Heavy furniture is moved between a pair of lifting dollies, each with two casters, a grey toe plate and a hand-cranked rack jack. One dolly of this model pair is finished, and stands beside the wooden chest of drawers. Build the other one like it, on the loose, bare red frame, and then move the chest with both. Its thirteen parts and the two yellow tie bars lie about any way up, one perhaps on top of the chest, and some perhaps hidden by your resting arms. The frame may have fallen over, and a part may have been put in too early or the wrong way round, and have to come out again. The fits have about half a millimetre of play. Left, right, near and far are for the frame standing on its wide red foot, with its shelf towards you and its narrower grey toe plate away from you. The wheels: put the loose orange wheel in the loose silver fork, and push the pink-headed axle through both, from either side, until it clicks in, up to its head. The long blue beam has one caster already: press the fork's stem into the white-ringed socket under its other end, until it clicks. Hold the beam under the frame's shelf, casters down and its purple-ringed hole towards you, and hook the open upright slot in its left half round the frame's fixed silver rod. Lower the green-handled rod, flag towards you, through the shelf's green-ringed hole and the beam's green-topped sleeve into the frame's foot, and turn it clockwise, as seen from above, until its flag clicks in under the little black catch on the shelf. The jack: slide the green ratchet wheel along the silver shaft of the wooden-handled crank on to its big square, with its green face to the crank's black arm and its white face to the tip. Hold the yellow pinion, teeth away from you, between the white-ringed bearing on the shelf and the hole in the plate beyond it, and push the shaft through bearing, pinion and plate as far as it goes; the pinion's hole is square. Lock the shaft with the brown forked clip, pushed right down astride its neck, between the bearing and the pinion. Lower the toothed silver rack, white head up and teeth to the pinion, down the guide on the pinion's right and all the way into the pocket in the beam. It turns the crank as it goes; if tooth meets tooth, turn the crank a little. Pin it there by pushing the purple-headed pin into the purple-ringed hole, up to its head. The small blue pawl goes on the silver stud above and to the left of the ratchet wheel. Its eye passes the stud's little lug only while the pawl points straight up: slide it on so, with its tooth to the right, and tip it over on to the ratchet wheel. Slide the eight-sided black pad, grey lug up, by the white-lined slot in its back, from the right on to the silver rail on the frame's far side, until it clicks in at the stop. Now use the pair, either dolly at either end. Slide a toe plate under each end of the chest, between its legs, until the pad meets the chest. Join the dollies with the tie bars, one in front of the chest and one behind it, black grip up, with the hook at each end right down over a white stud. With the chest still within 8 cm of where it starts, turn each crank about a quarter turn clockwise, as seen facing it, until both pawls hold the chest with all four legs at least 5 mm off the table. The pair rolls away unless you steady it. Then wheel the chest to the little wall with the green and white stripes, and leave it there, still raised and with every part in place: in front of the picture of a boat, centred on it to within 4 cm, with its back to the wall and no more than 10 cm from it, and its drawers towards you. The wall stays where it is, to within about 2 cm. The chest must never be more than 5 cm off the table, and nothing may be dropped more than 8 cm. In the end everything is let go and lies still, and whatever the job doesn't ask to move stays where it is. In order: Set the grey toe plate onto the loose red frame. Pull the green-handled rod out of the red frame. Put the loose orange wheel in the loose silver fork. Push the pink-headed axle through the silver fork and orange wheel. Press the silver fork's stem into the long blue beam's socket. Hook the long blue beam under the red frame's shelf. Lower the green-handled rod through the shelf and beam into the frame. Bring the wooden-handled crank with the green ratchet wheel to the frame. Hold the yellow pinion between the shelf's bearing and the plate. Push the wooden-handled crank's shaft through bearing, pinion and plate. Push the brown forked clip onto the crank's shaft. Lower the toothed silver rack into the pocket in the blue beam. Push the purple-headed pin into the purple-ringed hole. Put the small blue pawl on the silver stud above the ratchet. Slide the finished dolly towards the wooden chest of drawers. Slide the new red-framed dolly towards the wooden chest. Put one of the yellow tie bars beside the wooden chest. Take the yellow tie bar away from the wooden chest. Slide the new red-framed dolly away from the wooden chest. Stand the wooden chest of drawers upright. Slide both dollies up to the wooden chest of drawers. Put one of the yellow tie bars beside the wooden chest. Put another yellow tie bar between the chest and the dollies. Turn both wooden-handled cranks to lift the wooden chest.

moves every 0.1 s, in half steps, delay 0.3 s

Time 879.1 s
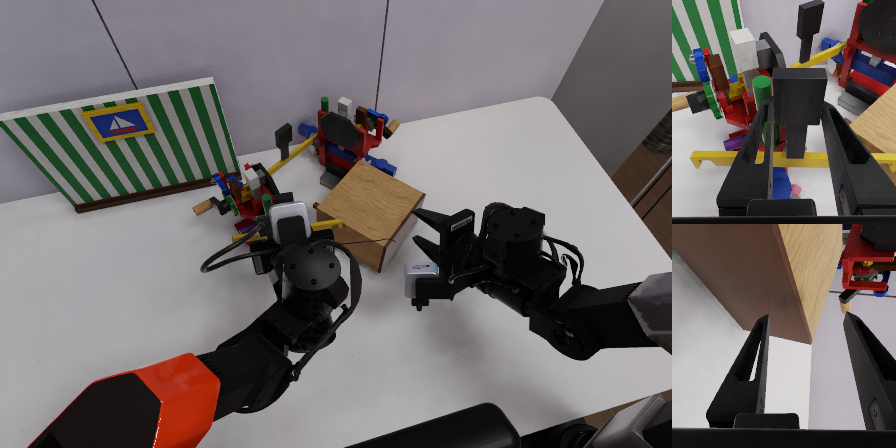C558 R532643336445542572489411544045 L484629335477518596597502523028

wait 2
L496494493
L494490484501500498490
L490482472
L488476463
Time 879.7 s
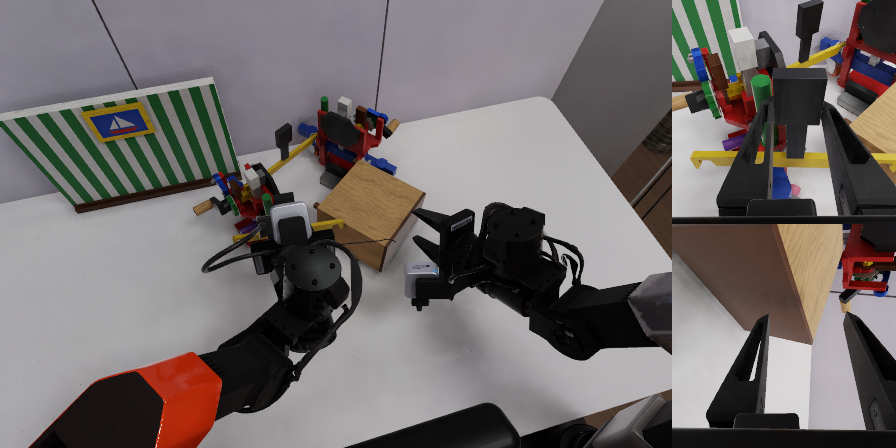C558 R532643336445542572489411544045 L484629335477518596597502523028

L483466458
L480466456
L472466452
L465466448
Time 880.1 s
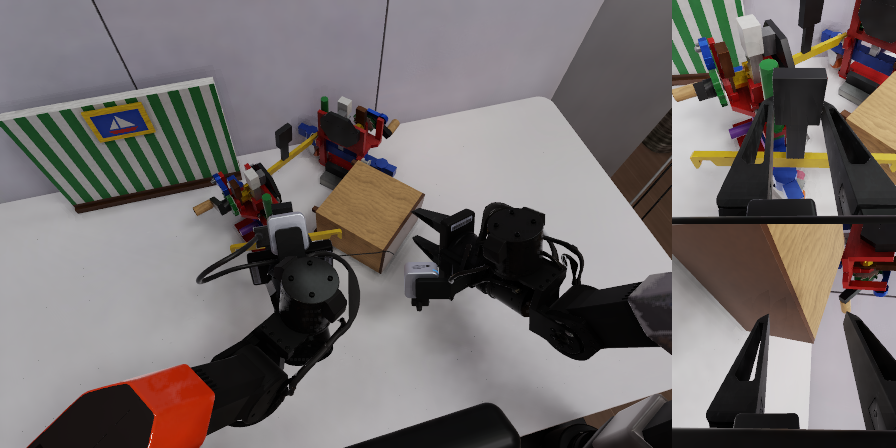C558 R532643336445542572489411544045 L483629329478519596598502522028

L449466447
L438466448
L454472465
L448482470495502496490
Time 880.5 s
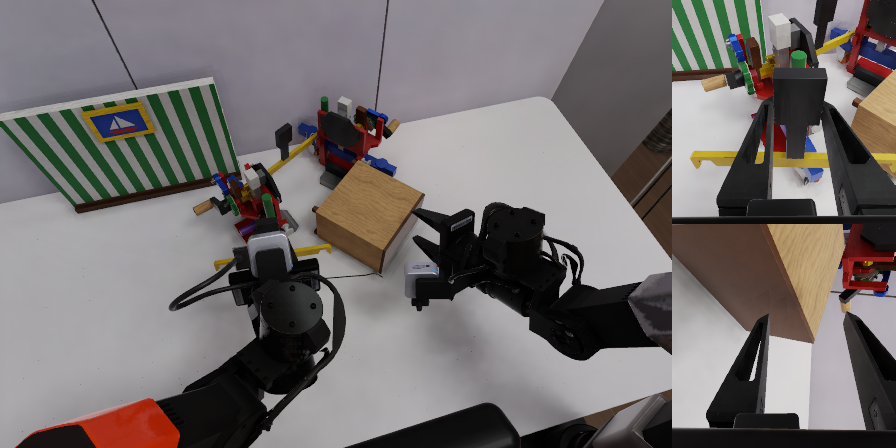C558 R532643336445542572489411544045 L478626321478519596598502522028

L438492469485506494490
L445492475488500497490
L444490479485500495490
L437510479472506496490
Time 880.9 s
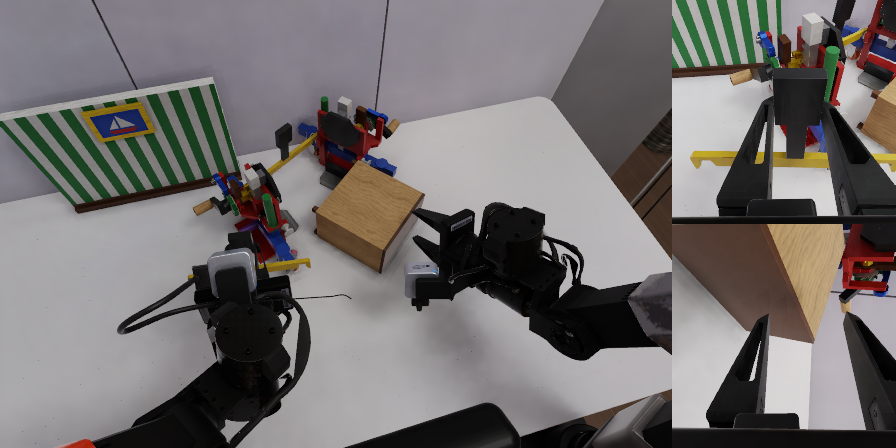C558 R532643336445542572489411544045 L469626314481526595598502519028

L446506486480502498490
L448494485484498497490
L445512482473502500490
L448510485479500502490
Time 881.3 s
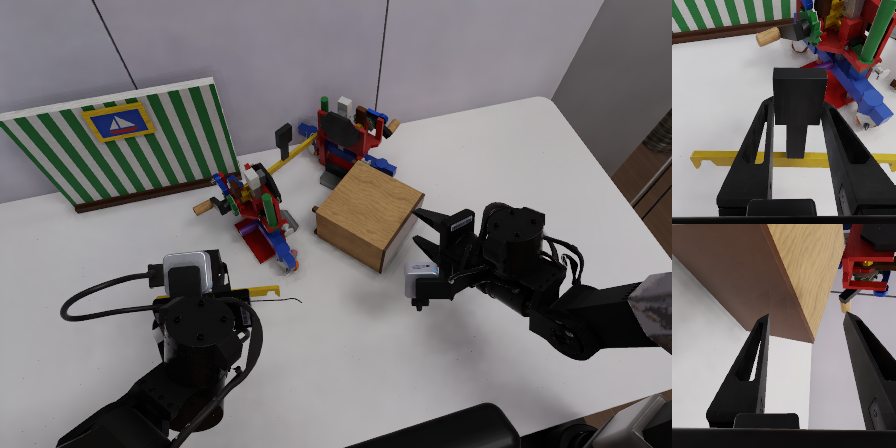C558 R532643336445542572489411544045 L459629311483541590599504516028

L450506485481500501490
L446518480473504500490
L451510483480500503490
L452508486479500502490
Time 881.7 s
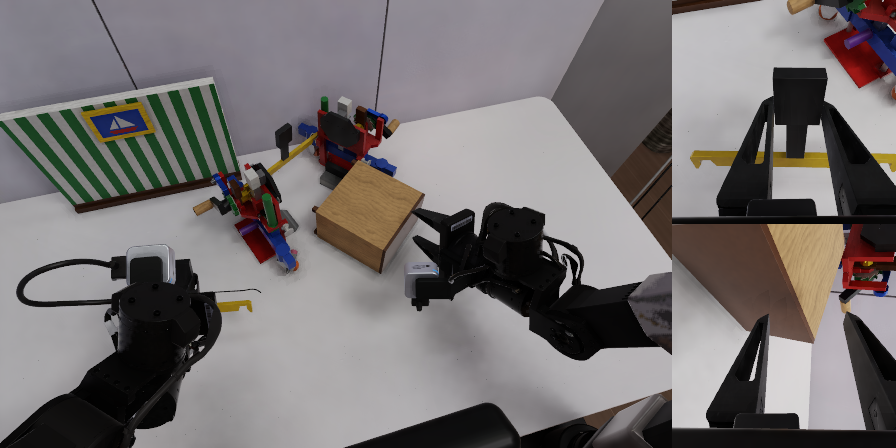C558 R532643336445542572489411544045 L452633308487555582599506512028

L447520480470504502490
L450514485479498502490
L452514486479500500490
L445520482469506499490
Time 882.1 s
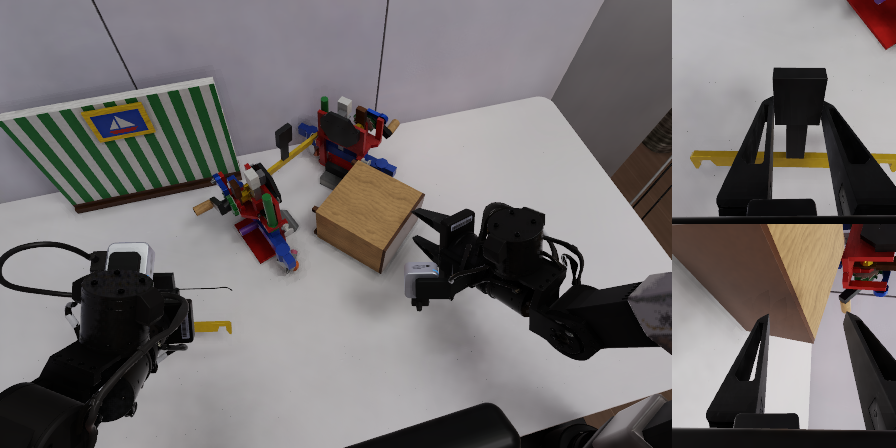C558 R532643336445542572489411544045 L442639304488571570599509508028

L450514485479500502490
L453512488479500500490
L444518484471506500490
L447512489477500500490
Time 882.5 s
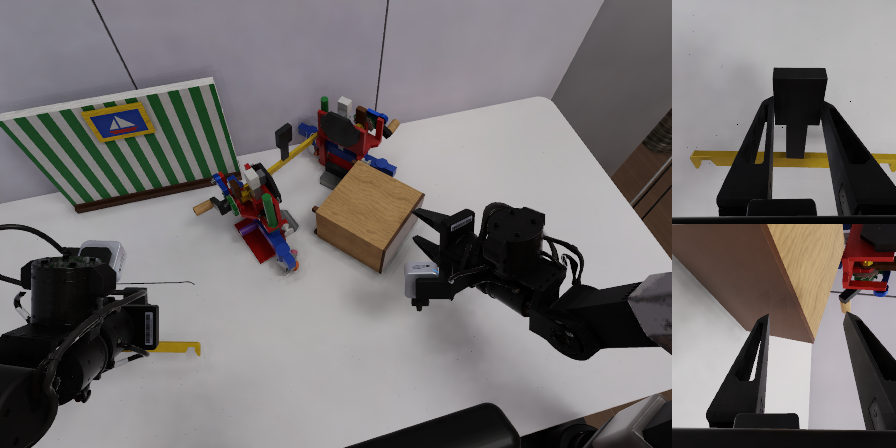C558 R532643336445542572489411544045 L432643301489581557599510505028

L449516489478500498490
L444520485472506496490
L445514488478502498490
L447520489475502499490
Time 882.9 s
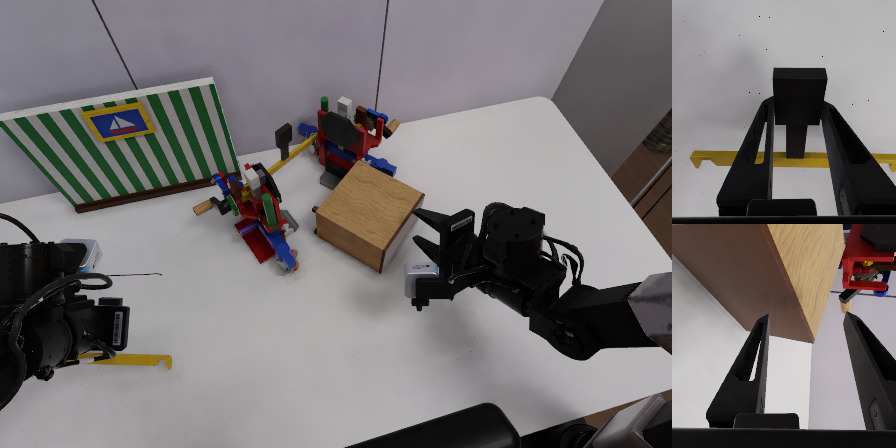C558 R532643336445542572489411544045 L425646298493590543600508499028

L440524484470504497490
L445518490475502499490
L446524486473502498490
L444528479466506501490
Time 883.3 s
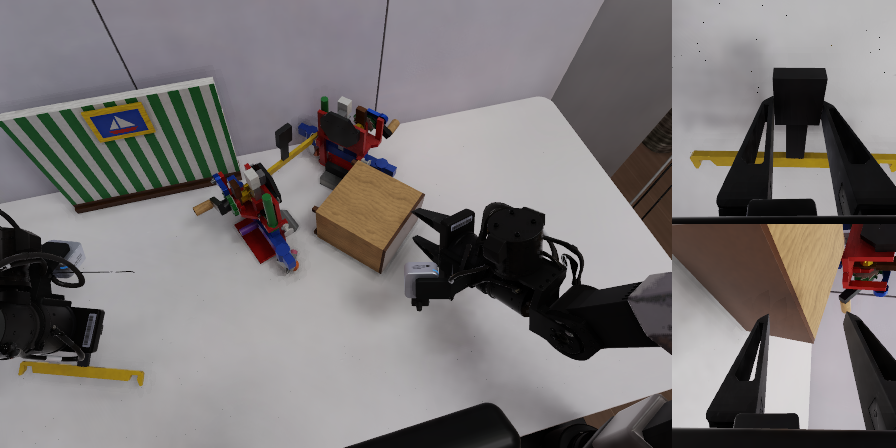C558 R532643336445542572489411544045 L414650296496596526600506494028

L450520485477502501490
L458524486475502501490
L458524479470504502490
L461518482476504503490
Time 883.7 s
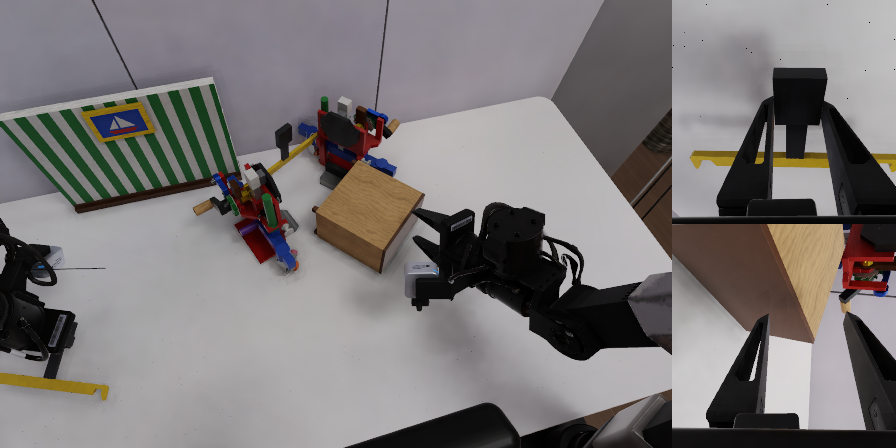C558 R532643336445542572489411544045 L404656293497600508600504491028

L479526492487502502490
L493526496
L495524494
L496520493
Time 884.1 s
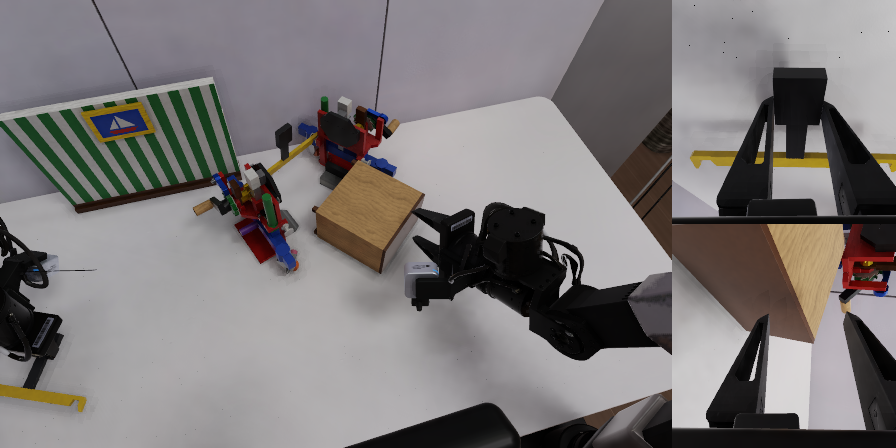C558 R532643336445542572489411544045 L399660290497600493599502488028

L495514494
L497504497
L497504495
L499508498
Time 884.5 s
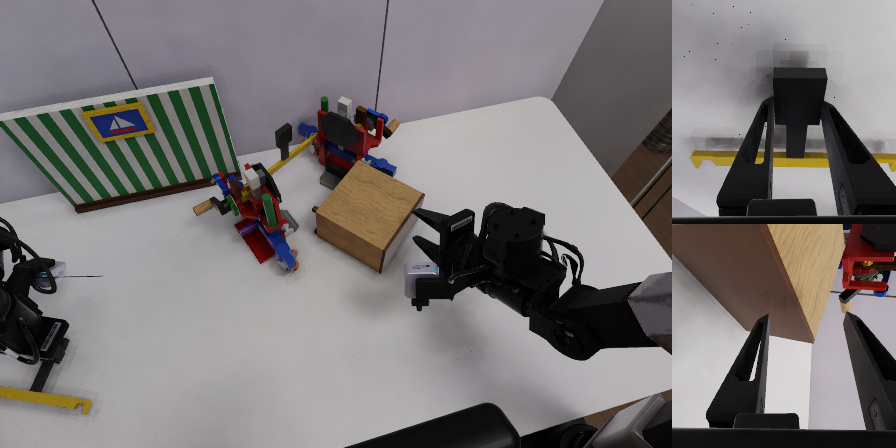C558 R532643336445542572489411544045 L398665290496600493599503488028

L499512496
L499510498
L499504496
hold
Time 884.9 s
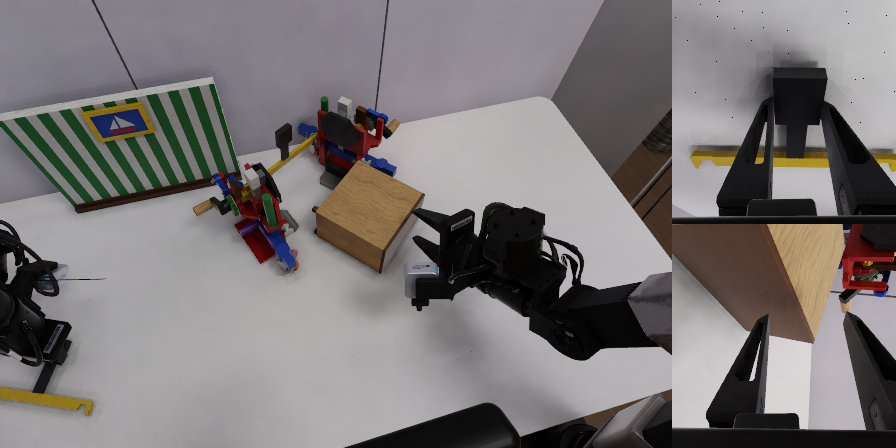C558 R532643336445542572489411544045 L398667290496600494599503488028

hold
hold
hold
R503482497500500500509
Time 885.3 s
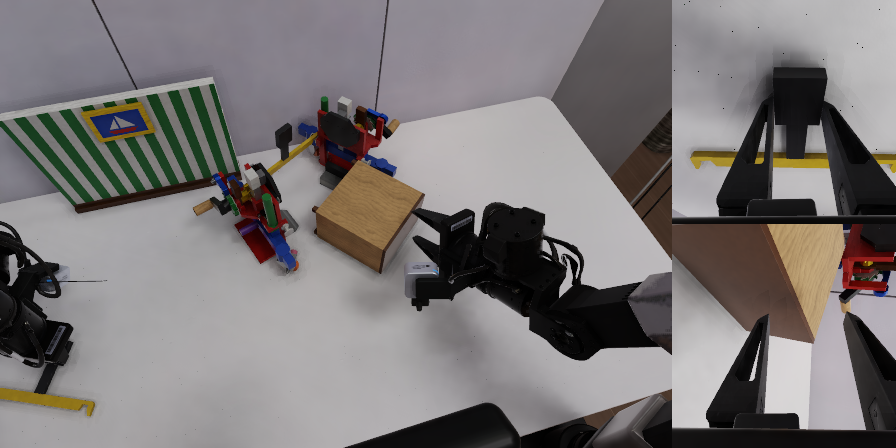C558 R532643336445542572489411544045 L398667290496600494599503488028

R507464492500500500509
R512436489504500501505
R515420486
R502426494497502512500
R486438506490504520500
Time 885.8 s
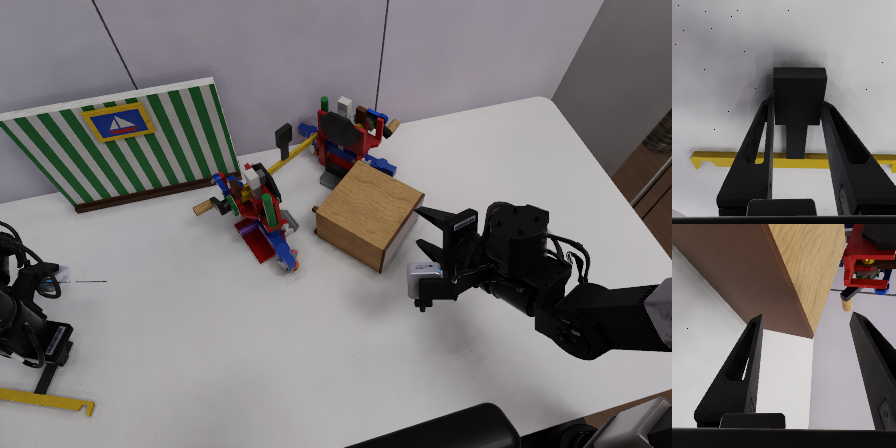C558 R533639334446544571488412545054 L398667290496600494599503488028

R467462521484506526500
R458484529479508529500
R452498534477508529500
R450502535477508527500
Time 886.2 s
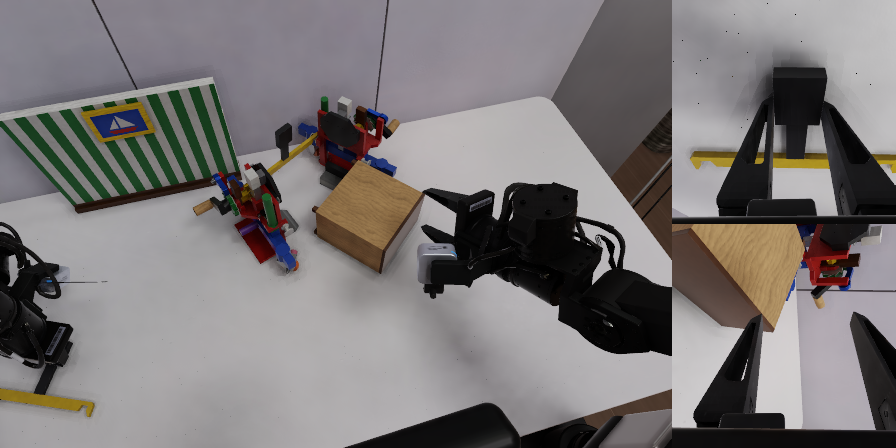C558 R531627335442541571500413550054 L398667290496600494599504488028

R448500535477508529500
R447498532477506529500
R447500532477506529500
R447500532477508529500
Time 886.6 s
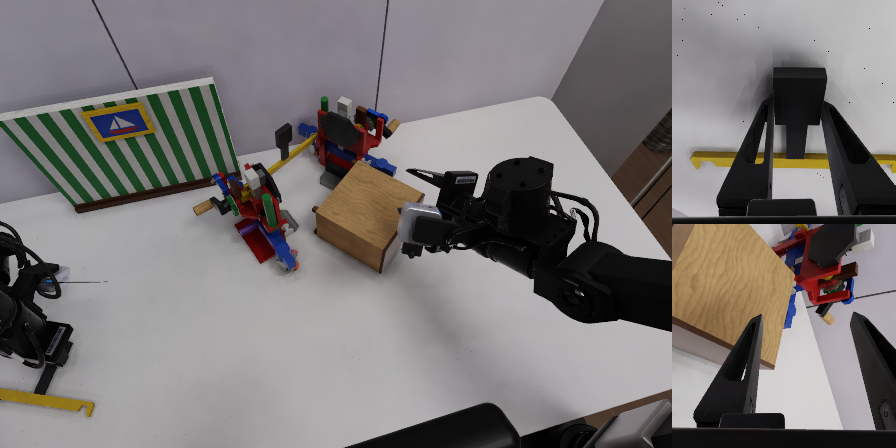C558 R524626341439539569522425562054 L398667290495600494599504488028

R445502532477508529500
R445500532477506529500
R447500532477506529500
R447500532477506529500
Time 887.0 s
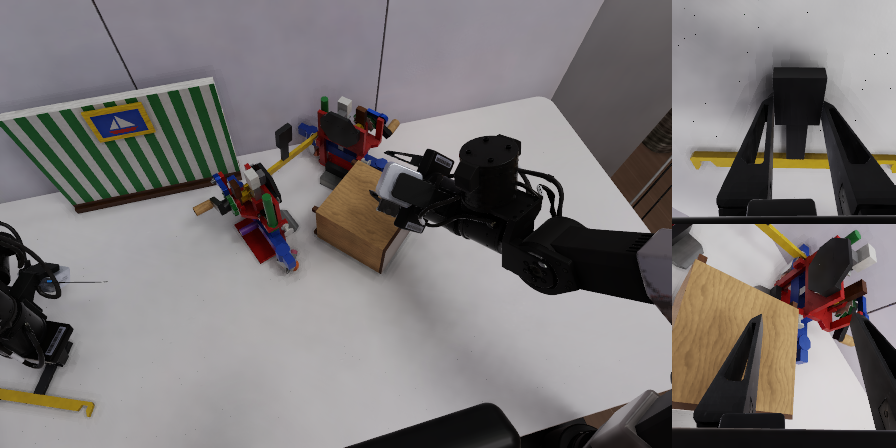C558 R515624348436536567542443571054 L398667290495600494599504488028

R445502530477506529500
R445502530479506529500
R445502532479506529500
R445502532477508529500
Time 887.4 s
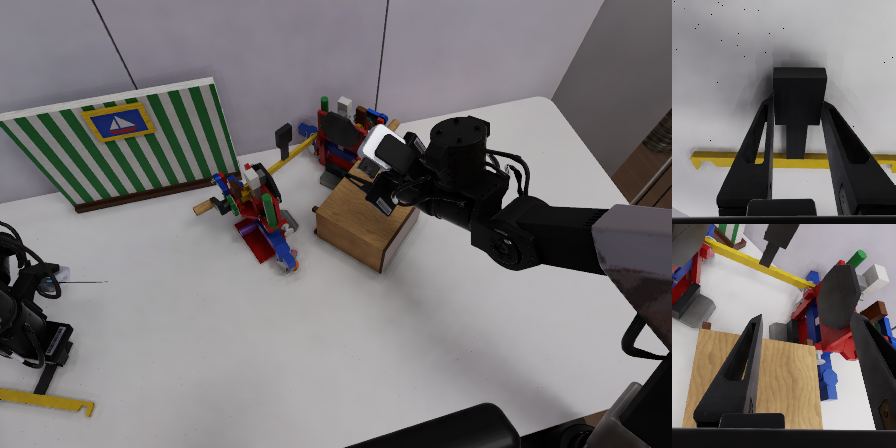C558 R506623354432533566556466575054 L398667290495600494599504488028

R447502532477508527500
R447504530480506525500
R465508521487504515500
R472522517494502505500
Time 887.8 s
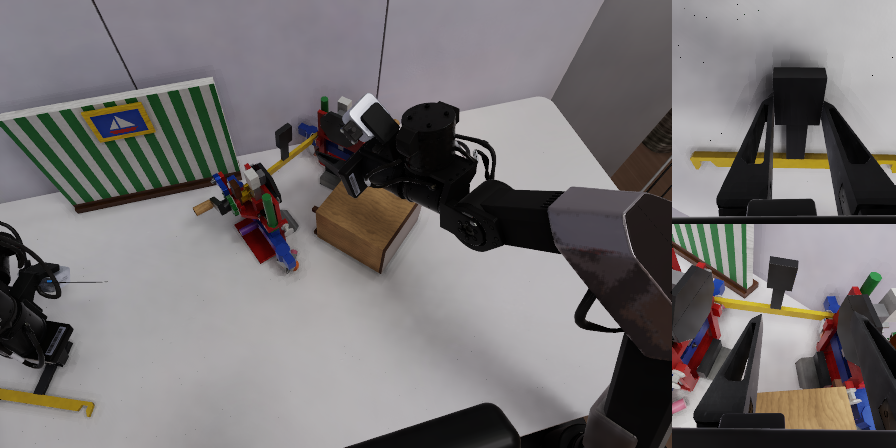C558 R497621360429527565566491575054 L398667290495600494599504488028

R475524514
R475526514
R481520507
R486516506
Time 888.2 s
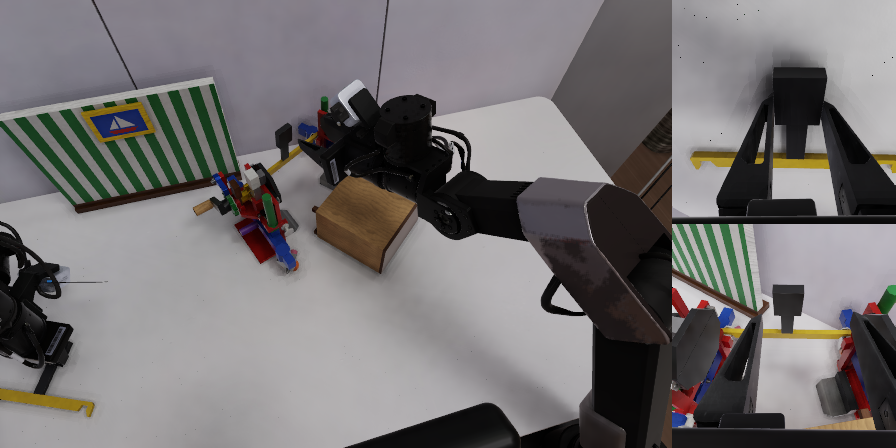C558 R492623364429526566568499573054 L398667290495600494599504488028

R486514506
R486514506
R486516506
R486516506
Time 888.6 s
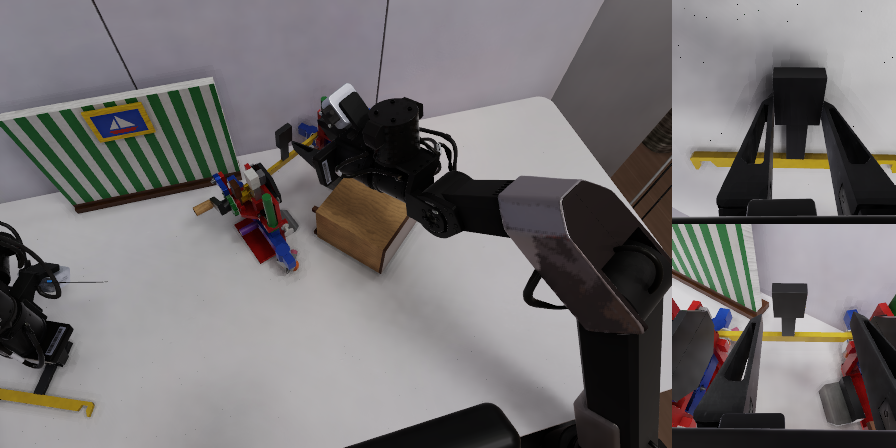C558 R490626366429526566568499573054 L398667290495600494599504488028

R484514506
R487512502
R492506500
R494502498
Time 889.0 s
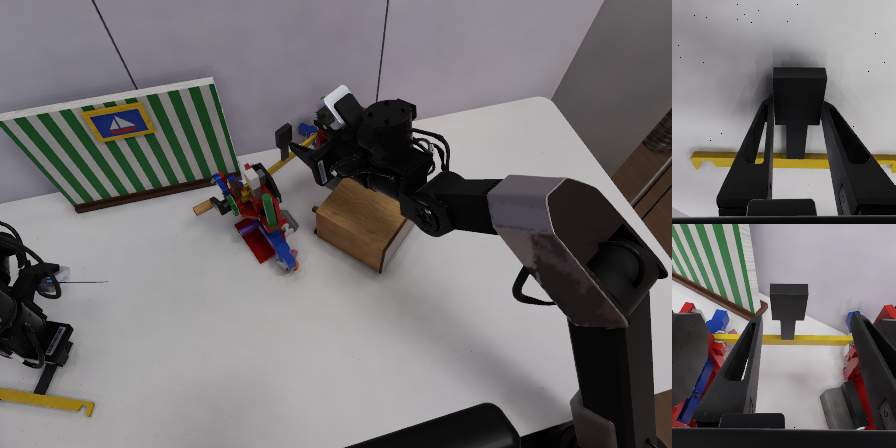C558 R488628368429526566568499573054 L398667290495600494599504488028

R495500496
R495500496
R495500496
R497500497
